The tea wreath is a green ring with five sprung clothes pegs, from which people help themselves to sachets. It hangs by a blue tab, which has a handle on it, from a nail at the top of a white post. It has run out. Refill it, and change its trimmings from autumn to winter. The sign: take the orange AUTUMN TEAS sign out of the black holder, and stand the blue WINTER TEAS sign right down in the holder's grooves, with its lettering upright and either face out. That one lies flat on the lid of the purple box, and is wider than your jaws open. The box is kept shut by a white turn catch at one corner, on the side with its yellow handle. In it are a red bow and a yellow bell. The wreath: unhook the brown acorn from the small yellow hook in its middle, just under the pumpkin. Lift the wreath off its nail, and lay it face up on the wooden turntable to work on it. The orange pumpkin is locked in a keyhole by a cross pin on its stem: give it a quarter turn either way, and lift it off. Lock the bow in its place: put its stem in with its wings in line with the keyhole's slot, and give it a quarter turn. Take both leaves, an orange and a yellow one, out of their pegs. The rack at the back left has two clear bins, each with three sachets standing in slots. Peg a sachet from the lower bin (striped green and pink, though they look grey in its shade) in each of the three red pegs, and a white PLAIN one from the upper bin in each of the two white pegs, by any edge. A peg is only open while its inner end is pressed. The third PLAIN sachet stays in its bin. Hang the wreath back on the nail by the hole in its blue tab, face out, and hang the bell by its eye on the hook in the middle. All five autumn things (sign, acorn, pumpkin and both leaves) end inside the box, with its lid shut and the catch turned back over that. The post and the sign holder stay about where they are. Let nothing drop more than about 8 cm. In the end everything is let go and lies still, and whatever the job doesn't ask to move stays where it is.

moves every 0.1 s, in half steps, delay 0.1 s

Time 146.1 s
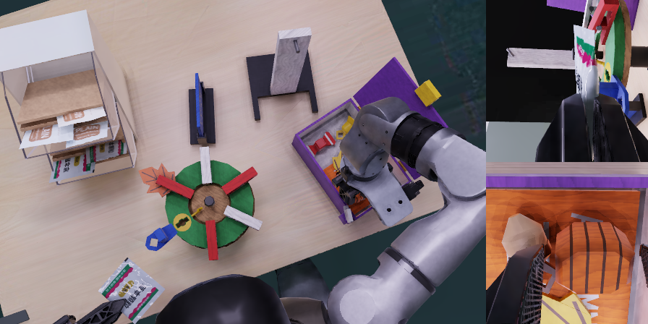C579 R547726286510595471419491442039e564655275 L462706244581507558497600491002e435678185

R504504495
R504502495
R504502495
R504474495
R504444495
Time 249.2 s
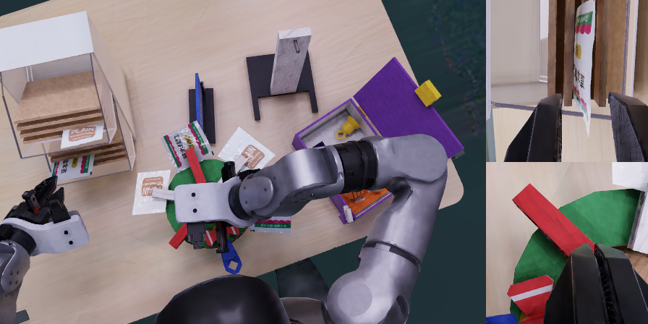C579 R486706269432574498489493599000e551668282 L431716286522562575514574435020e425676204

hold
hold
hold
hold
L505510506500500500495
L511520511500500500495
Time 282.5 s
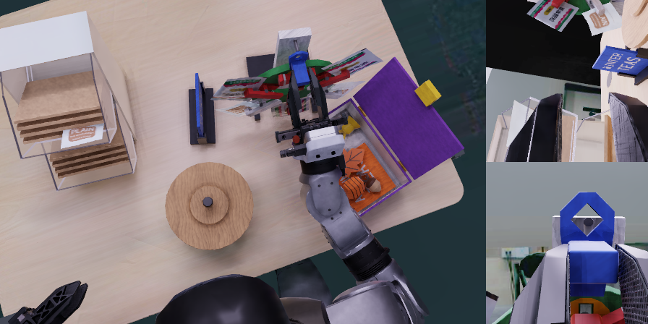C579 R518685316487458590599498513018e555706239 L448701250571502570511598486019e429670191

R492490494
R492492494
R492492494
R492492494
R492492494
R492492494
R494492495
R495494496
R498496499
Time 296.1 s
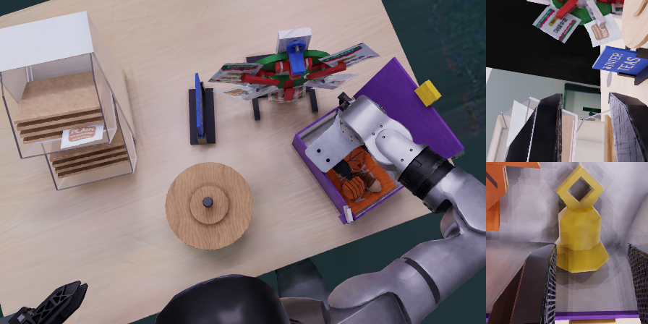C579 R548727312497596527426480564029e571674266 L448701250571502570511598486019e429670191

R502520494
R502520494
R502518494
R501514496
R501510496
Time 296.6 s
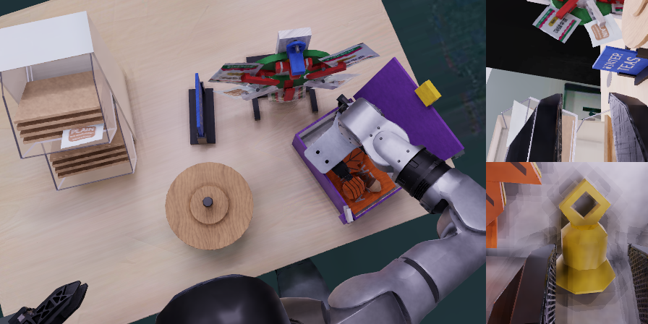C579 R548730312498596527426480565029e570675266 L448701250571502570511598486019e429670191

R501506496498498499480
R499506494498498499480
R499506494498498499489
R499506494500498500492
R499506494500498500492
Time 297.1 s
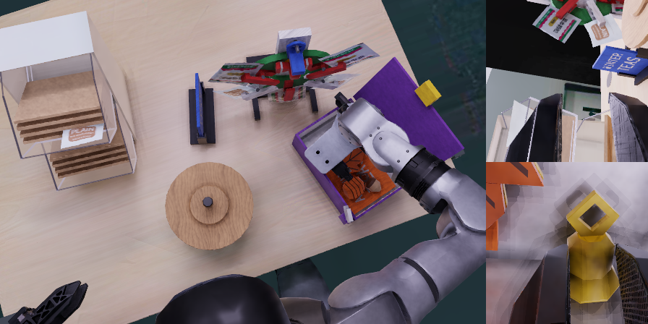C579 R548730312498596527426480565018e570675266 L448701250571502570511598486019e429670191

R499506494498498499492
R499506494
R499506494
R499506494
R499506494
R499506494
R499506494
R499506494
R499506494
R499472494
R501440496
R497418498501502506490
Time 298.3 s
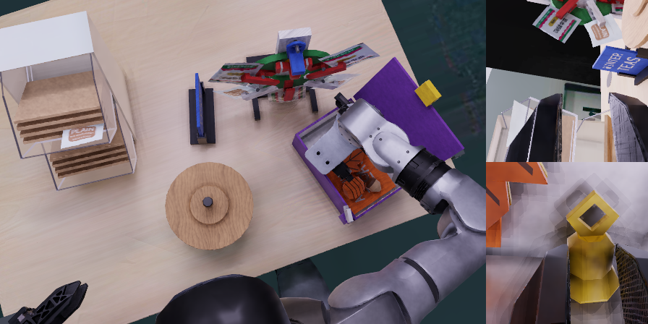C579 R548728311499596527425481564018e571674266 L448701250571502570511598486019e429670191

R493416502503504510490
R486444499506512522490
R484472495506518532490
R479488494507522540490
R478488499508524542490
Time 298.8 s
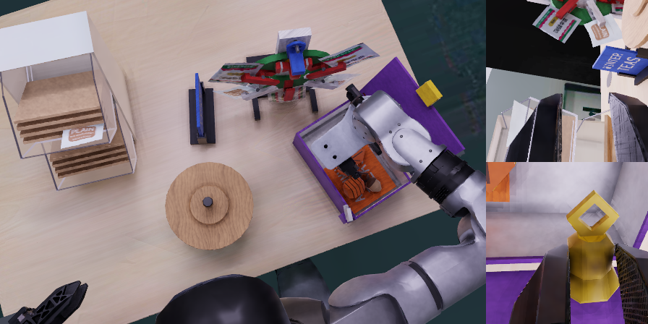C579 R548717310490595528433472569018e574667263 L448701250571502570511598486019e429670191

R477486500510524543490
R479486501511524541490
R479484501511524541490
R478482503513524543490
R479480504513524543490
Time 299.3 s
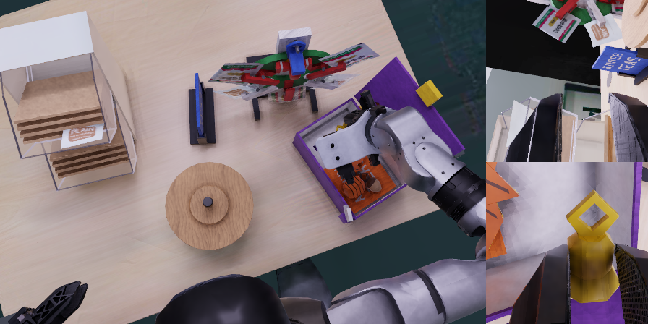C579 R546718307470588536458453578018e578665257 L448701250571502570511598486019e429670191

R478478506514524541490
R477476507514524541490
R478478506512526540490
R479480504511526539490
R480482503512526537490
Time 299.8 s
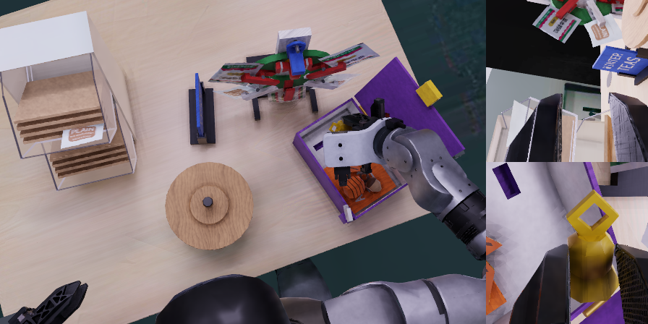C579 R543717306455574550490440579018e580668250 L448701250571502570511598486019e429670191

R482482501510528536490e502542464
R483482499510528536490e498544463
R483482499509528535490
R486484499510528533490
R483484499507530533490
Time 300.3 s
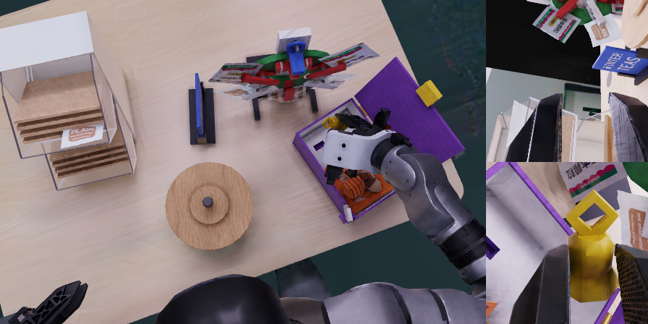C579 R538715306449556565523436573018e580677242 L448701250571502570511598486019e429670191

R482484497507530533490
R482484497507530533490
R480484497508528532490
R479488494506528532490
R476488494506528532490
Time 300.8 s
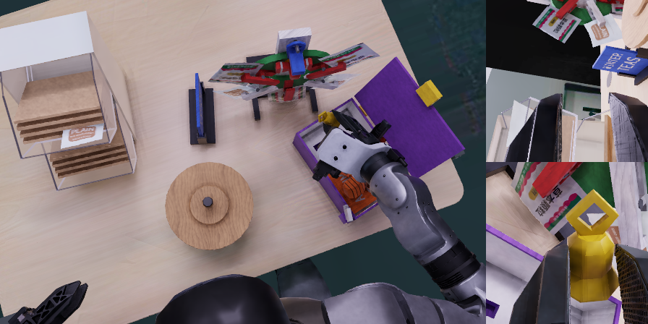C579 R534712306455539580554441559018e577686236 L448701250571502570511598486019e429670191

R476488494506530532490
R475486493504530531490
R473488492504530531490
R473488492504530531490
R473488492504530531490
